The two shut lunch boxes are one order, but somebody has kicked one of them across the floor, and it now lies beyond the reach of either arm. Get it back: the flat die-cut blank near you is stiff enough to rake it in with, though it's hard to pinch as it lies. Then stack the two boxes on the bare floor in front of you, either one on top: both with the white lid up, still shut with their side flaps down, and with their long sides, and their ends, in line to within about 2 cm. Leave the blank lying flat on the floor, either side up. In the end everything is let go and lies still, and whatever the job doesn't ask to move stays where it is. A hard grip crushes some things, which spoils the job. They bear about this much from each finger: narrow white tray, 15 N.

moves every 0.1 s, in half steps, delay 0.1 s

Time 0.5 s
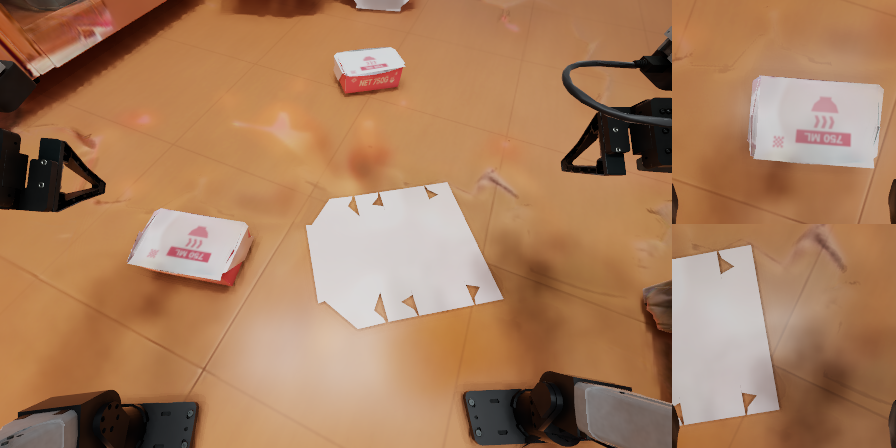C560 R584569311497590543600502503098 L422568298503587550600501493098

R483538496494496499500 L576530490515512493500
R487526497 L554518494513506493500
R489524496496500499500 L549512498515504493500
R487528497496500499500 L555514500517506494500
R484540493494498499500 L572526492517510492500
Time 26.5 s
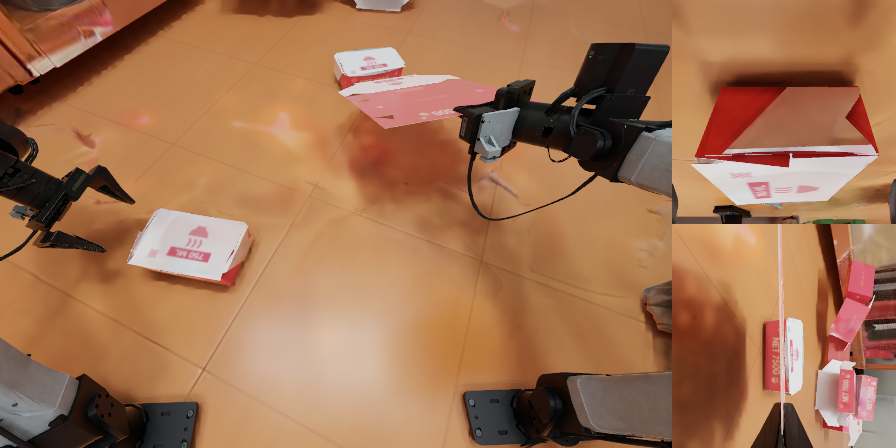C560 R553584351433534566491408539001 L403613313553584492515499599098

R503478512511498502500 L485496516512506510500
R502480510511498502500 L487498513512506510500
R501482506509498502500 L488496511510506508500
R503488503 L491496506508504507500
R500494500 L493496504505502505500
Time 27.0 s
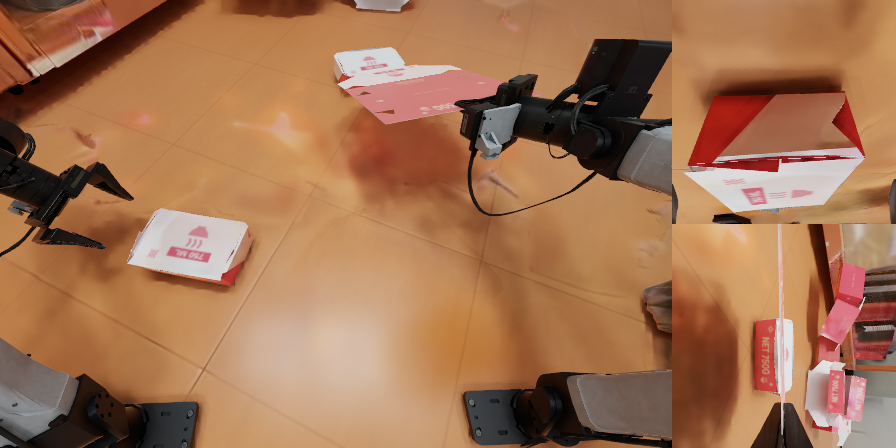C560 R553581352432531567491406534001 L402613314551586495517496598098

L496496501
L500496500
hold
hold
hold
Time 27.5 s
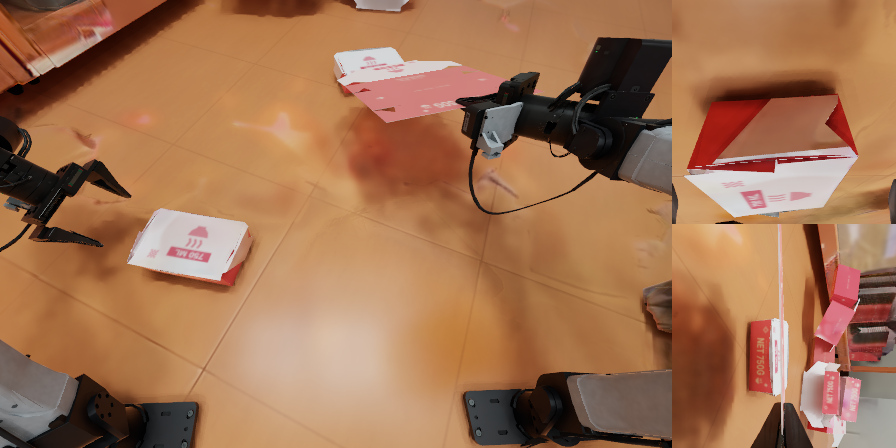C560 R553581353432530567491406533001 L401612315549587496518494598098

hold
R488510548 L502500498498500498460
R474518596502500502500 L502500498498500498460
R462526637 L502500498498500498464
R456532645504502501500 L502500498498500498485
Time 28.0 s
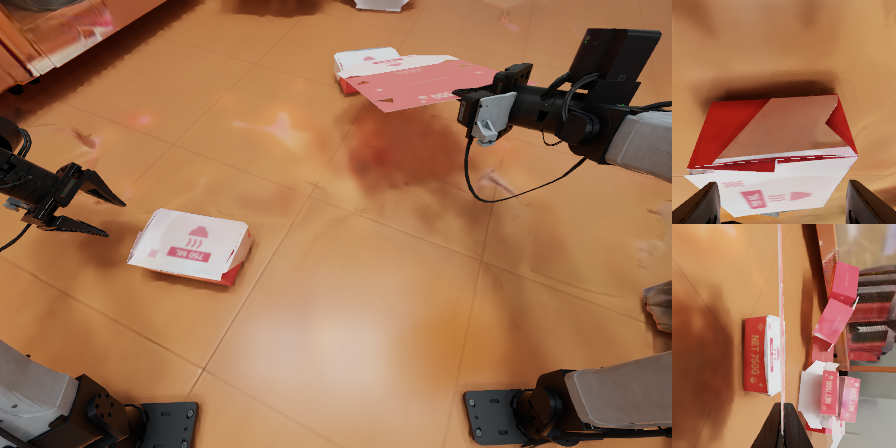C560 R551584365431530566491406533001 L401612315549587496518494598051

R454524643506502501500 L502500498498500498492
R458514644511504502500
R461514640511504502500
R462520633506504501500
R467524601
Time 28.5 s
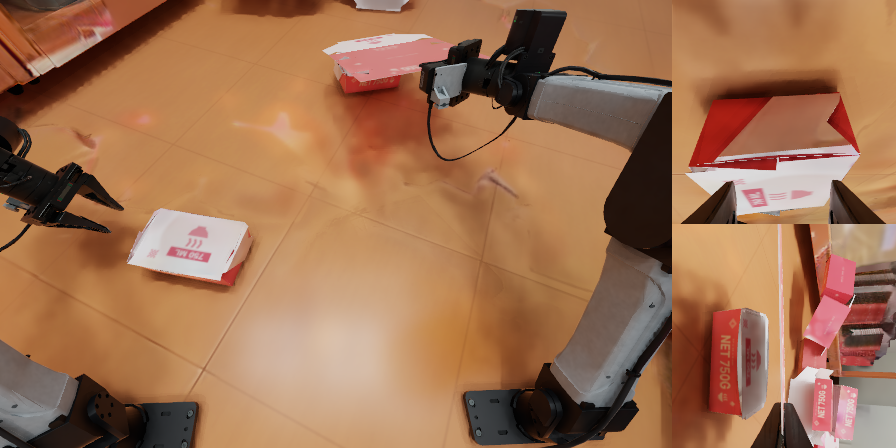C560 R543588395430524568492404526001 L401612315549587496518495598044

R473528571496504501500
R477532546490504500500
R479530544490504500500
R483536532487504497500
R486544519481504496500
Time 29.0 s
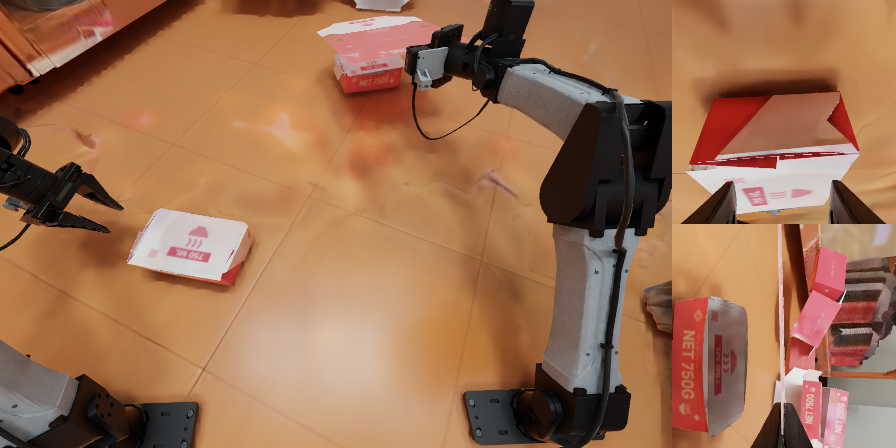C560 R540589408430521568493403523001 L401612315549587496518495598044

R488552509476504495500
R488552509476502495500
R488552509478502493500
R487556507478502493500
R486554501480502492500
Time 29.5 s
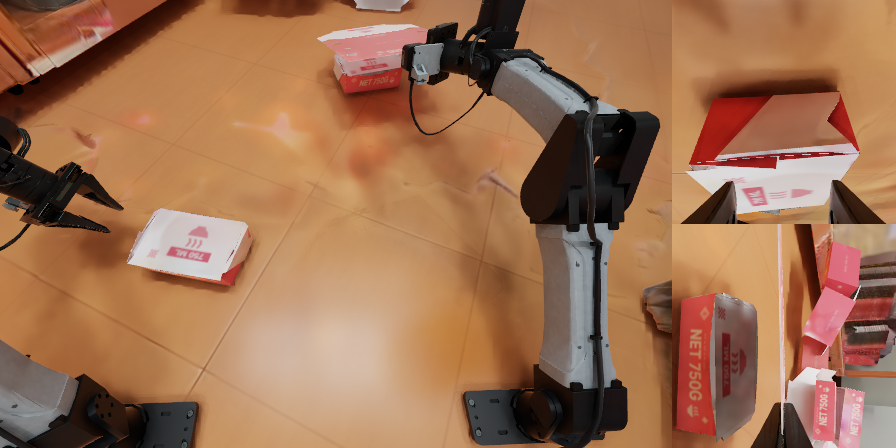C560 R539591411431528567492405531001 L401612315549587496518495598044

R487548497484502493500
R489540496489502494500
R489532498491502496500
R489528498493502495500
R489528498493500495500
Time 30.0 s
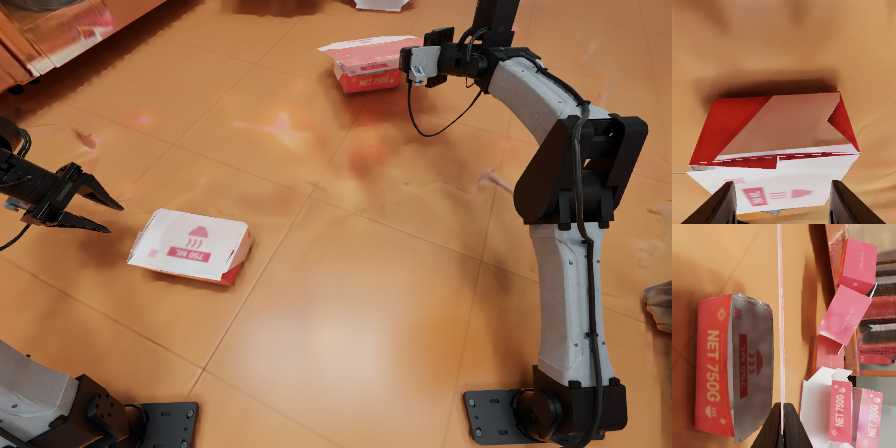C560 R539594410432532566491407536001 L401612315550587496518495598044

R492524500495500495500
R494518499
R498510500
R502506500
R502506500
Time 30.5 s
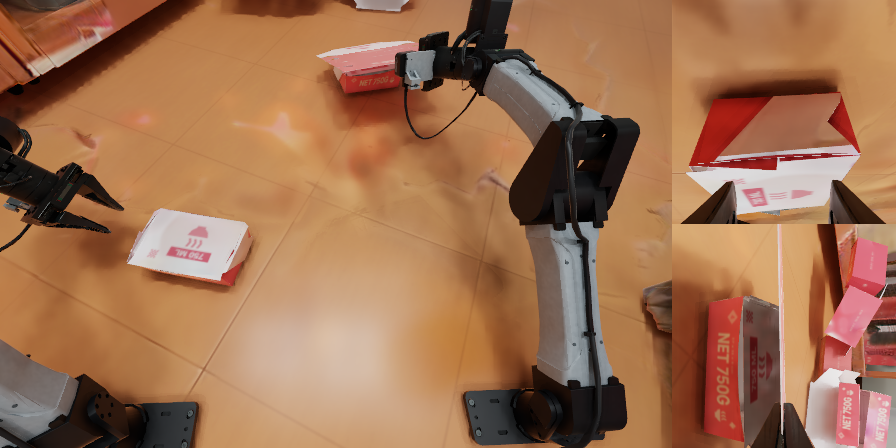C560 R537597410432534565489408537001 L401612315550587496518495598044

R502506500
R502506500
R502506500
R502506500
R502506500
R502506500
R502506500
R502504500
R506500489
R507496478494500499500
